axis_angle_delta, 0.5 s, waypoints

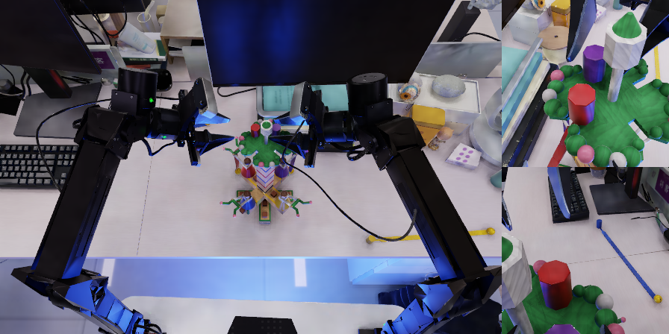R 383 -21 339, 14 93 -34, 99 -15 1, 39. L 374 81 352, 22 -86 -45, -97 -26 3, 41. Camera 13 3 945, 43 4 -90, 4 -100 -3

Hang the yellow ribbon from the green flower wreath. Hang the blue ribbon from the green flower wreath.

right position: -0.8 -5.0 0.0; rotation: -0.26 0.52 -0.82 0.5; gripper: 4.2
left position: 3.6 10.1 -8.0; rotation: 0.23 0.36 0.91 41.2; gripper: 4.2
